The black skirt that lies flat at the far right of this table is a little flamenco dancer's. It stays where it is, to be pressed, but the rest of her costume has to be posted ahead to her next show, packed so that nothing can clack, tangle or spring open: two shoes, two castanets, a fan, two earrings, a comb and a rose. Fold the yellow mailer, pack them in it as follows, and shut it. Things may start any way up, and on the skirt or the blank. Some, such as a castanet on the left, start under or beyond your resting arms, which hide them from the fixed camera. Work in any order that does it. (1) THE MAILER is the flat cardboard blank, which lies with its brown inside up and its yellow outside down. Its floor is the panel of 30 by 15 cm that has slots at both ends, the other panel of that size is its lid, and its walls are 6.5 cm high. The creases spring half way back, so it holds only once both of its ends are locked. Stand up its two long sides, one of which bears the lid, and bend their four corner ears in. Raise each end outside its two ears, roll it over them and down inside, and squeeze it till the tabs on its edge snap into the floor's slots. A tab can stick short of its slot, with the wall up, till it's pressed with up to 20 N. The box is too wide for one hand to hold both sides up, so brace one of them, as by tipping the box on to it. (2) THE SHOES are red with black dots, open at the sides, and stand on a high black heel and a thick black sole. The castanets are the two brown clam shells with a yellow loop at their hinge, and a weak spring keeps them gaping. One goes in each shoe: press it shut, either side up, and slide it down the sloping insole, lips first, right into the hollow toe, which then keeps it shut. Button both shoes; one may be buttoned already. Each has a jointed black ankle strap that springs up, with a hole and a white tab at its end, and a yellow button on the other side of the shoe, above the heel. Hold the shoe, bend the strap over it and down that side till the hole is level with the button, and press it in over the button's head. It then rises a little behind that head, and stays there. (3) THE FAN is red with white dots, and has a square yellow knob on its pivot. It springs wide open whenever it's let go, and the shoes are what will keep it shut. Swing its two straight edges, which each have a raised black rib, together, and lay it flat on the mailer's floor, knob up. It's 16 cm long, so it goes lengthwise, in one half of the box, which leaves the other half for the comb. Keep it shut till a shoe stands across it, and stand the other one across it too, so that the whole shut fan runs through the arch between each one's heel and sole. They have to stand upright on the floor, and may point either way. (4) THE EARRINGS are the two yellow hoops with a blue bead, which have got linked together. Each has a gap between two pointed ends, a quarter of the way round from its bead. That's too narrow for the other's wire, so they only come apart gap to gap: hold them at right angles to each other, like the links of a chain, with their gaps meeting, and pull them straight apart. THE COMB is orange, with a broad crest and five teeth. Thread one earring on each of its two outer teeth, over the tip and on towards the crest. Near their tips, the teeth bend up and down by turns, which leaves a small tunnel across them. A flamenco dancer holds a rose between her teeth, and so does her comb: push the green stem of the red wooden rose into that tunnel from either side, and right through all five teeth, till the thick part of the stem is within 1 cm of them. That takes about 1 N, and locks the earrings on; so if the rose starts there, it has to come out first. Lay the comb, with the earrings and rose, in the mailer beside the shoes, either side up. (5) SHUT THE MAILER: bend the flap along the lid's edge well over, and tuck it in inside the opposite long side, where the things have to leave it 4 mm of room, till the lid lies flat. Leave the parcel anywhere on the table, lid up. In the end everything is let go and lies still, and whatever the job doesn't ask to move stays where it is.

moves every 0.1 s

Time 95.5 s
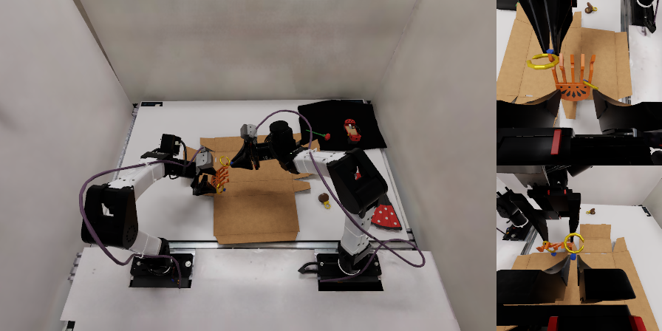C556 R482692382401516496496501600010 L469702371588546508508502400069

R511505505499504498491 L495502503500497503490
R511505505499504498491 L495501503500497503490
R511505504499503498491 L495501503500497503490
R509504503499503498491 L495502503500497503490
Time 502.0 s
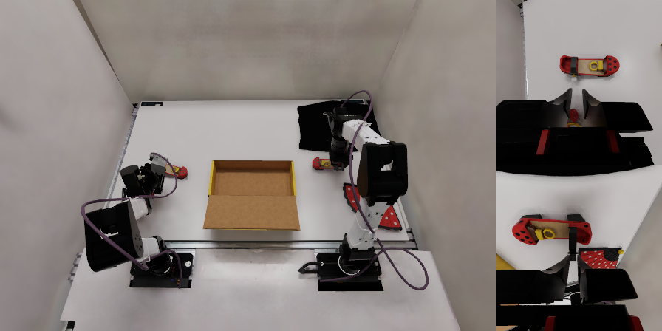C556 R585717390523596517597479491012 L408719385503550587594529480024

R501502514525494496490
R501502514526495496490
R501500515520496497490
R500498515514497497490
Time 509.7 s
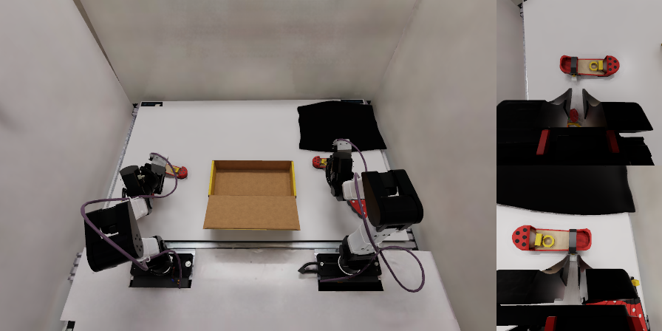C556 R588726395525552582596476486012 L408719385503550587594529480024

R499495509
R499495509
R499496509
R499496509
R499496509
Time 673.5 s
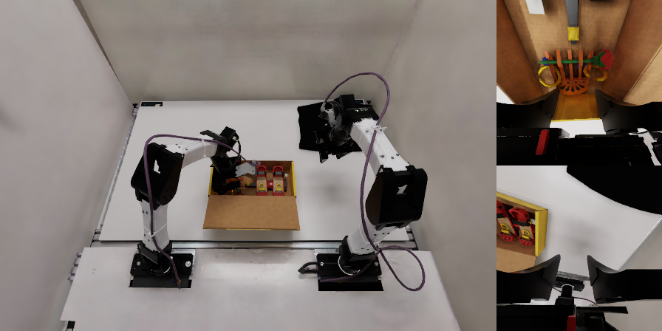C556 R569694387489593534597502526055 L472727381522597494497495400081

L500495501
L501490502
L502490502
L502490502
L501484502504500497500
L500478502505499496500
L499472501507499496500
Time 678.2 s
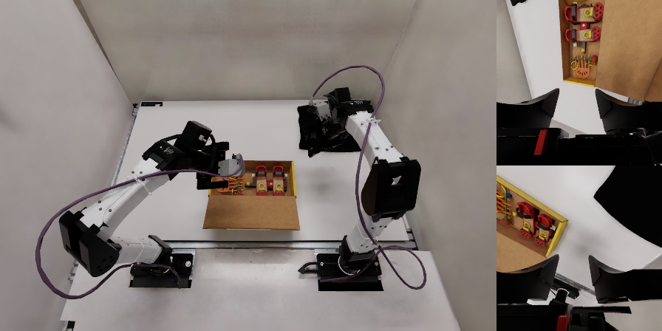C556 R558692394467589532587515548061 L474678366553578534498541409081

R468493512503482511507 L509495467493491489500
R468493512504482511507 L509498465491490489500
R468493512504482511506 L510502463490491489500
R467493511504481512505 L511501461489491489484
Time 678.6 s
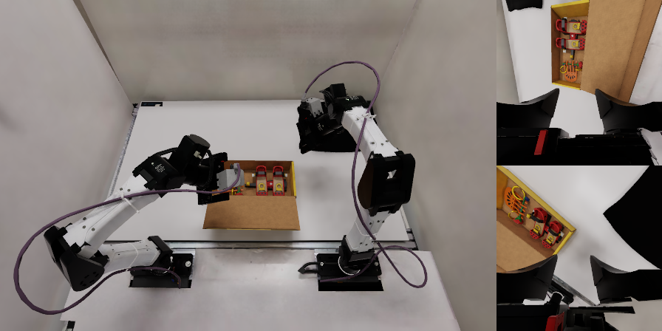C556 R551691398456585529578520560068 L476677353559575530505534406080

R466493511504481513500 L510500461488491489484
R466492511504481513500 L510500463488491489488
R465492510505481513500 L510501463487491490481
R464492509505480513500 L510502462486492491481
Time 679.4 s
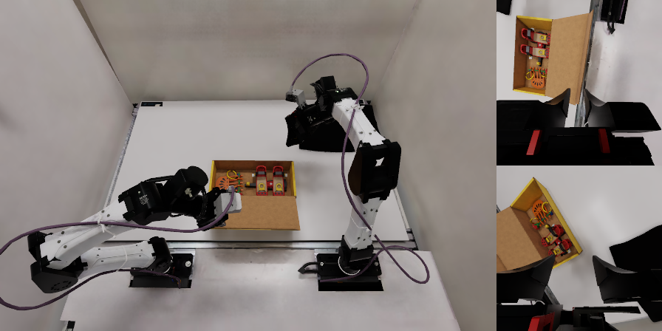C556 R536688406433571520552526581078 L481678326571570512509509401031

R463491507506481515505 L510519477490500503481
R462490508507480516500 L509526483493502506481
R467490506506483514500 L508524489496502506487
R467491506506483515500 L509524497499500504487
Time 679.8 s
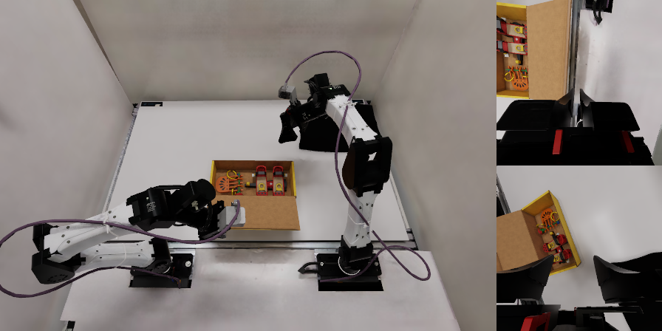C556 R529687410423563514538526589082 L481686318566575503503501400009

R469491505506484515500 L510520505500497500488
R469490505506484515500 L510521509501496499495
R474492502505487512500 L512511510502496497500
R482494500503491508500 L513505510503497495500
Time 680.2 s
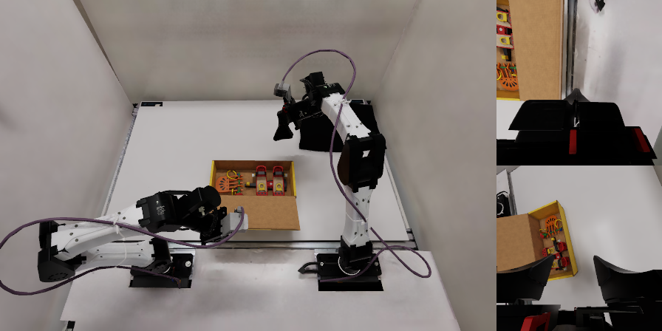C556 R523687413417555509526525593082 L480693317563578501503499400000

R488496498502494505500 L514503511503497494500
R492497500502496503500 L512505510503497495500
R493499499501496502500 L511505510502497496500
R494500499501497501500 L512504511502497496500
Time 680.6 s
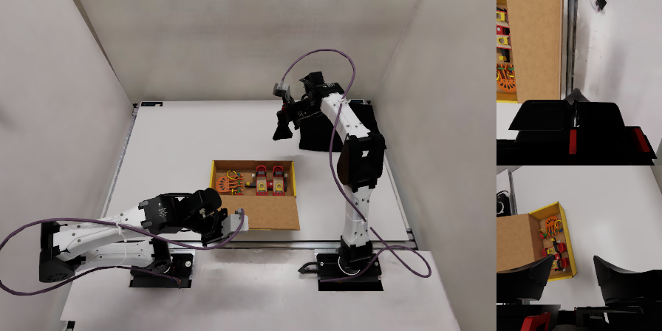C556 R522686413417554508525523594082 L481696317563577501503499400000

R494501500 L512504511503497496500
R495502499500498500500 L511505510502497496500
R495502499 L511502509502497496500
R495502499 L511499509502497496500
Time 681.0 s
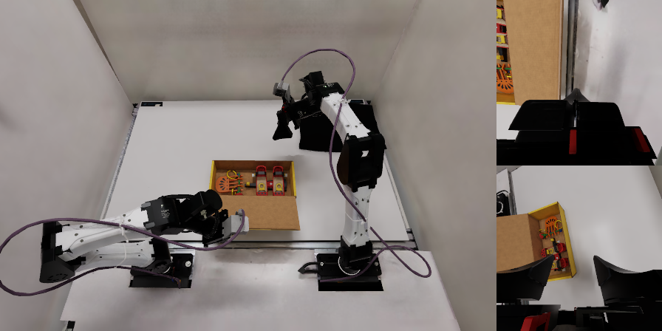C556 R522686414417554509524523594082 L481699318563577502503499400000

R495502499 L511496509503497496500
R495502499 L510496509502497496500
R496502499 L510496509502497496500
R497502498 L509497509502497496500
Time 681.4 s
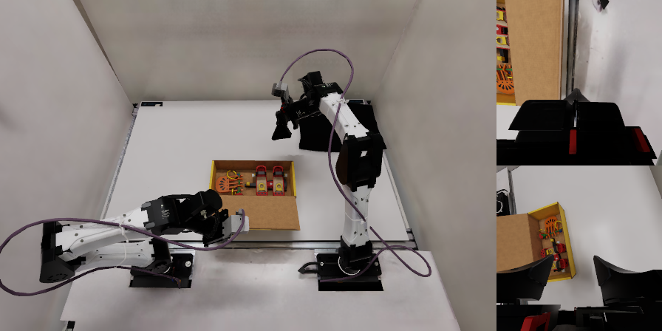C556 R522686414417554508523522595082 L481699318564577502503500400000

R499501498 L509497509502497496500
L509497509502497497500
L509496508502497497500
L509496508502497497500
L509496508502497497500
L509496508502497497500
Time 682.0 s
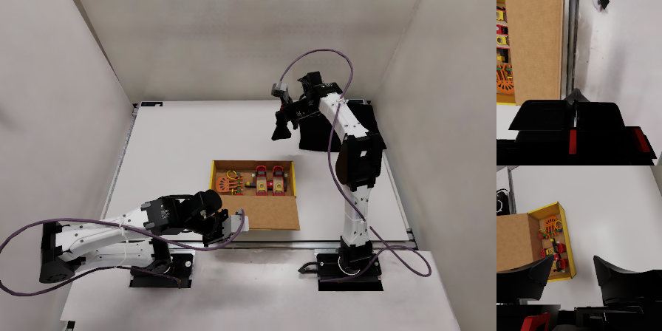C556 R521687414417555507523522595082 L481699318564577502504500400000

L509496508502497497500
L509496508502498497500
L507497507502498498500
L504498505
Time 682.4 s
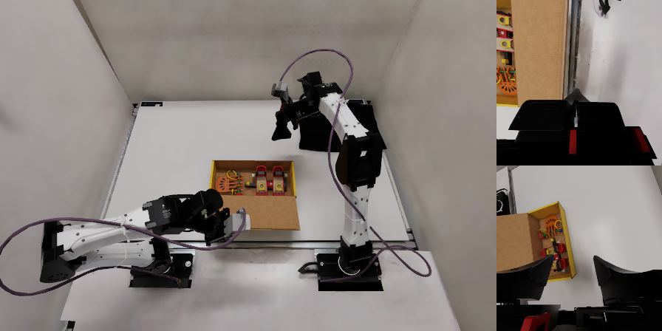C556 R521687414417555507523523595082 L483698319566575504504501400000

L503498504
L502499503
L501499503
L501499502
L501499502
L501499502
L501499502
L501499502
L501499502
L501499502
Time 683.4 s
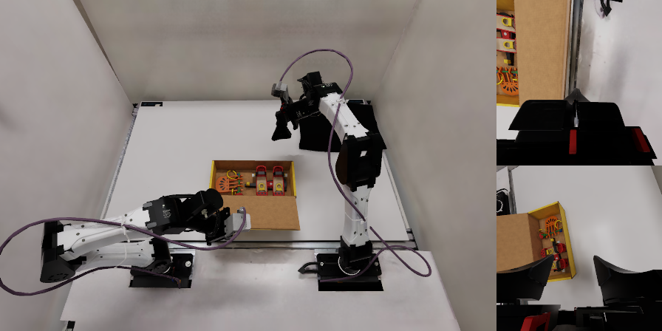C556 R521687414417555507523523595082 L483698320566575505505502400000

hold
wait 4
L500494501501499497500
L499489502502499495500
L499488506502497495500
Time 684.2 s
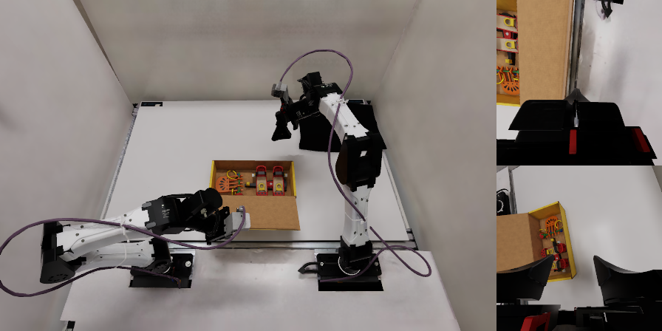C556 R521687413416555507523523595082 L483697320567574506506502400000

L499490509501496496500
L500493511500495499500
L501494513500495499500
L502495513500496500500
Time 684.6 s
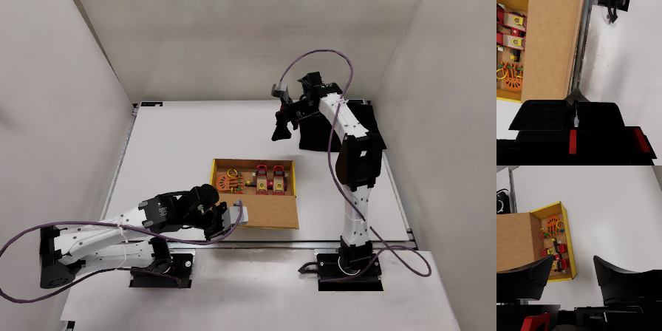C556 R521687413416554507523523595082 L482696324568573510512502401000

L503494512500496500500
L503494510
L503494509501498500500
L503493510501498500500
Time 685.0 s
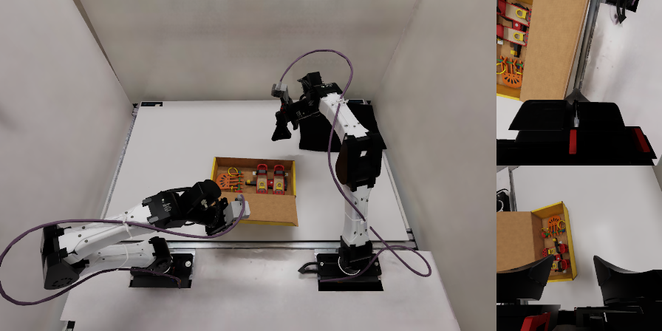C556 R521687413416554507523523595082 L482697327565575512517500401000

L504493510501498500500
L503494507
L502494504
L502493502
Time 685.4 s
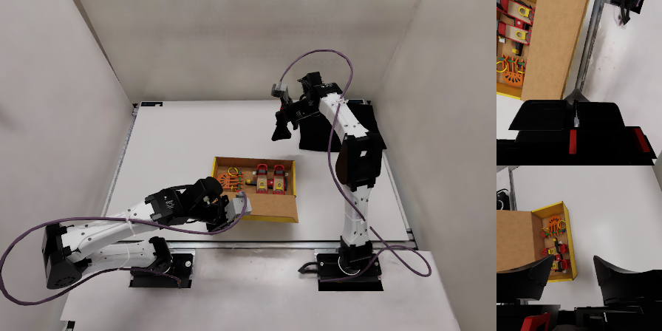C556 R521687413416554507523523595082 L483697328564576512519500402000

L502493502
L502493502
L502493502
L503493501
L503493501
L502493501
L502494501
L502494501
L502494501
L502494500
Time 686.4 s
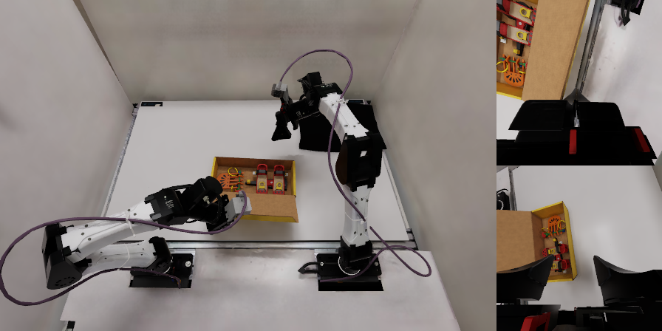C556 R521687413416554507523523595082 L483697329565575513519500402000

L502494501
L502495500
L501497500
L501497500
L501497500
L501497500
L501497500
L501497500
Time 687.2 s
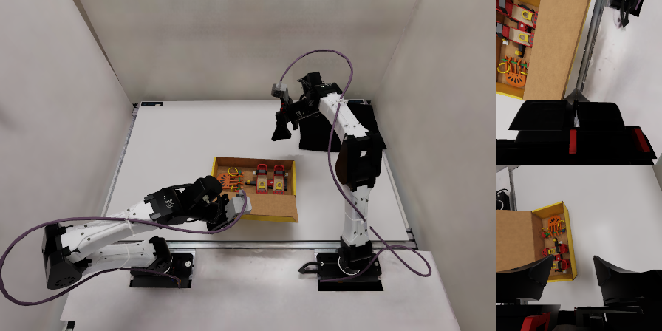C556 R521687413416554507523523595082 L483696329565575513519501402000

L500498500
hold
hold
hold
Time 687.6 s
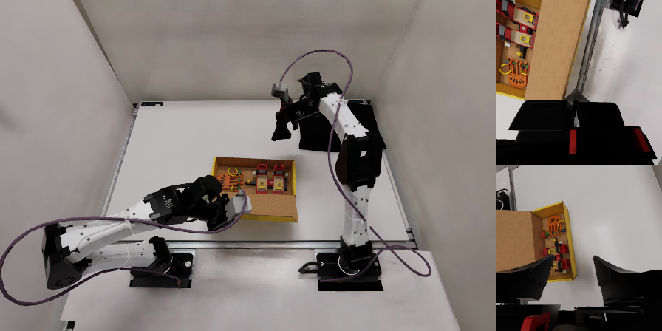C556 R521687413416554507523523595082 L483695329566574513519501402000

L500490511500504501500
L500479524500507501500
L502474534499508501500
L502477534498509502500
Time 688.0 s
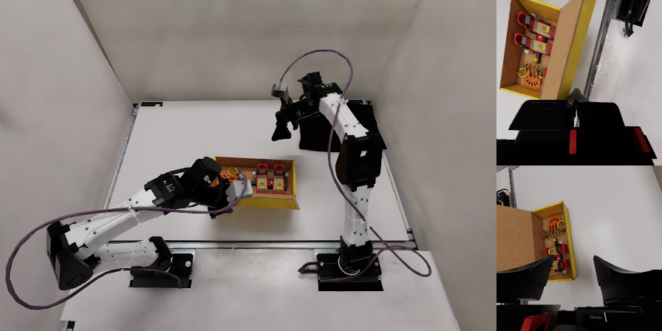C556 R521687413416554507523523595082 L485688340566573516519504402000

L500490516497510503500
L501493514496509503500
L502493517496508502500
L502494516496505501500
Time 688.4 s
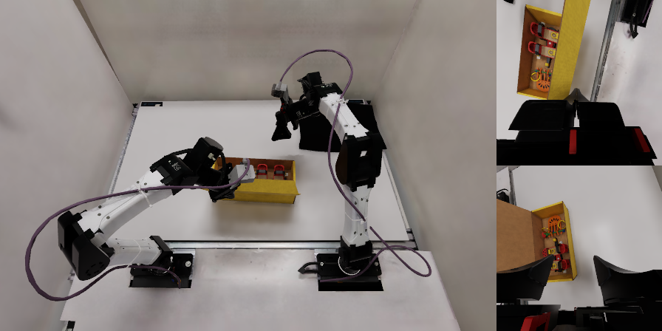C556 R521687413416554507523523595082 L486684348566574513514504401000

L503496522496504501500
L503499523496505501500
L503499519495504501500
L504501524496504501500
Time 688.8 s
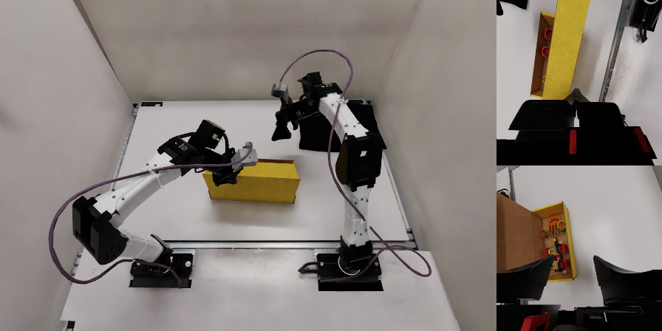C556 R521687413416554507523523595082 L488681359565575513514505401000

L504503524495504500500
L503502519496504500500
L503508523496503500500
L503512524496504500500
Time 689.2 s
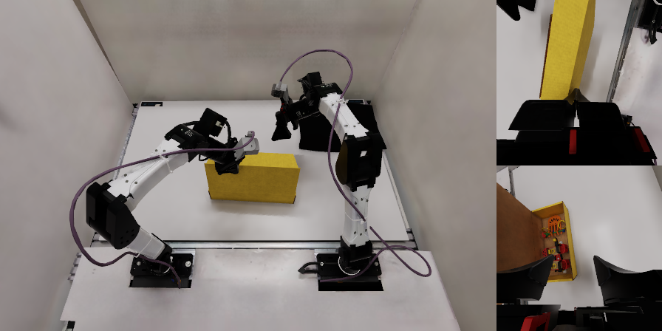C556 R521687413416554507523523595082 L489682370565575512513505401000

L503510519496503500500
L502515523495503499500
L502517523496503499500
L503514520497503498500
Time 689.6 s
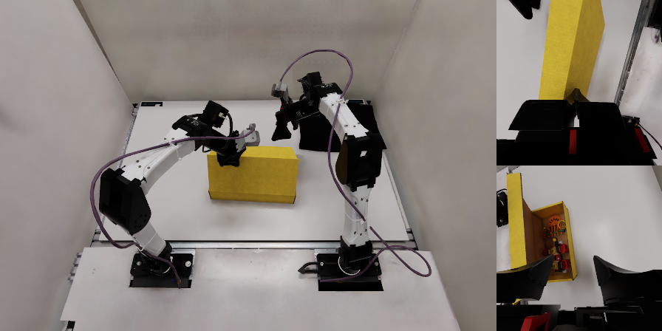C556 R521687413416554507523523595082 L489685378564576511512504401000

L503517519497503499500
L504516514498503498500
L505514514498503497500
L505510510499502497500
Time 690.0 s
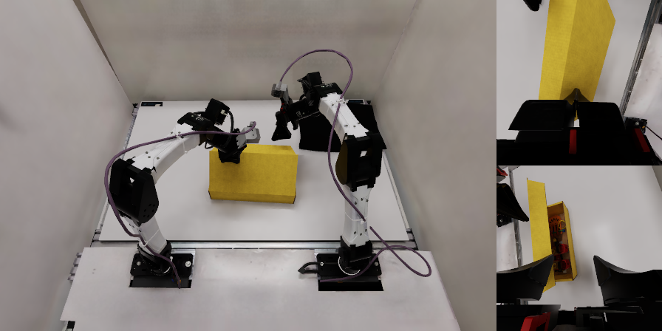C556 R521687413416554507523523595082 L489691385563577509512502401000

L505509508499502497500
L505508506499502497500
L505508506498502498500
L504509506498502498500
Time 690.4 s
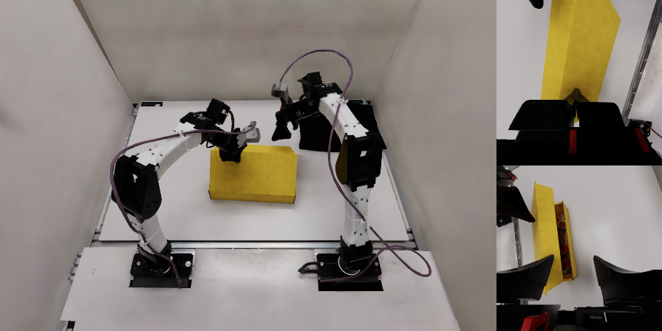C556 R521687413416554507523523595082 L490693388564577509511503401000

L504509506498502498500
L503508505498501497500
L503508505498501497500
L503506504498501497500
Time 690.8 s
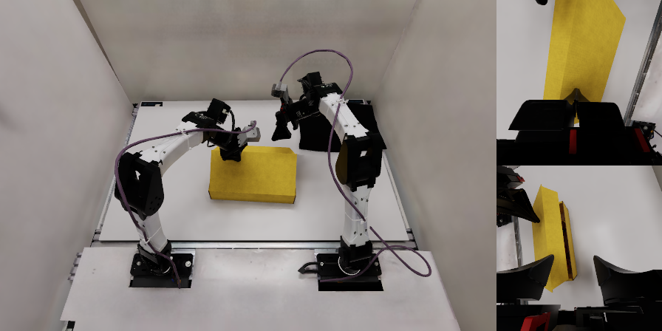C556 R521687413416554507523523595082 L490695390564577509512503401000

L503505502498501498500
L504503499498502498500
L503502498498502498500
L503502498498502498500
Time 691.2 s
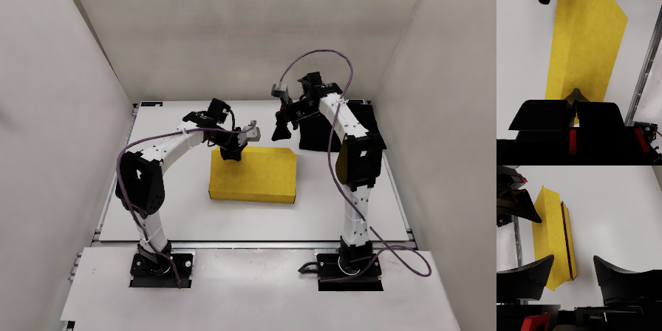C556 R521687413416554507523523595082 L490696391564576510511503401000

L503502497497501498500
L503502497497501498500
L503503496497501498500
L503503496497501498500
L502503496497501498500
L502503496497501498500
L502503496497501498500
L502503496497501498500
L502503496497501498500
L503495483498502498514
L503488470500503498506
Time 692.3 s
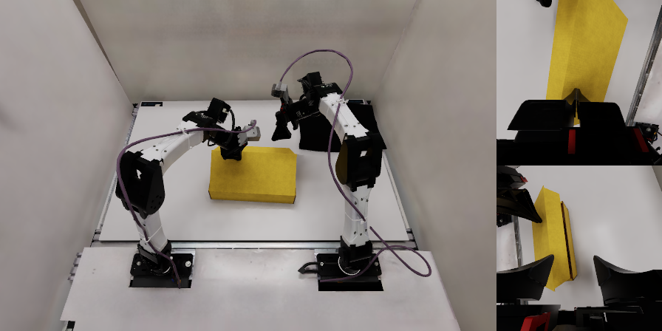C556 R521687413416554507523523595082 L490695391564576510511503401005

L502484464501503498500
L503486464502496501500
L505488471502488504506
L505499477501480507512
